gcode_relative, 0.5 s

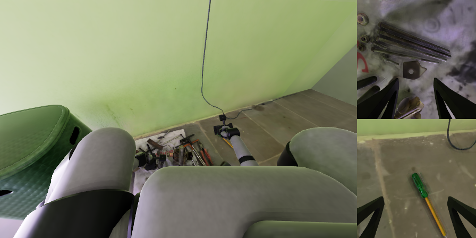R 581 -283 186, 73 -13 -68, 3 -98 22, 89. L 339 244 43, 2 -14 -99, -98 -18 0, 47. Base. Camera 61 61 816, 70 0 -71, 0 -100 0

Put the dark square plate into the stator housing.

T2 G91 G1 X1.3 Y-6.0 Z-12.4 A-0.5 B0.1 C2.9 S48.2
